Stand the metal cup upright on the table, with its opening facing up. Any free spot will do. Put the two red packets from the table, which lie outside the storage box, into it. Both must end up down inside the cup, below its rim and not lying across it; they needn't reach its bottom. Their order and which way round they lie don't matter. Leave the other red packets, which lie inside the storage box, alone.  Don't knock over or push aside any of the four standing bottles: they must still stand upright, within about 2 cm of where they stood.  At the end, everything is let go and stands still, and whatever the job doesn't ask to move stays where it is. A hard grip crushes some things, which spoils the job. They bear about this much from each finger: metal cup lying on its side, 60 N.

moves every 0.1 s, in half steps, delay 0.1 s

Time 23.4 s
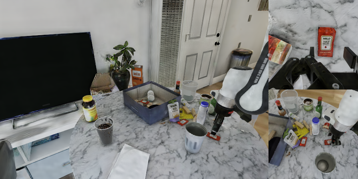C527 R601642399494600505441500419057e633478359

R490548505
R489548509
R489546511
R489540513
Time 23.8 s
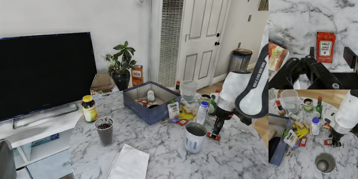C527 R601645398494600504441500419057e631480361

R489536513
R489532513
R489530513
R489530511
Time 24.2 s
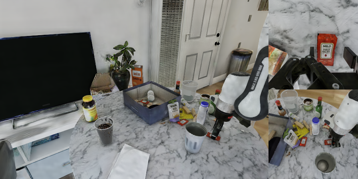C527 R601648398494600504441500419057e629483363

R489528511
R489528511
R491528511
R491528511
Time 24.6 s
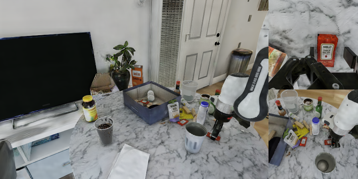C527 R601649398494600504441500419057e629484364

R491526511
R491524511
R489522511
R491522511
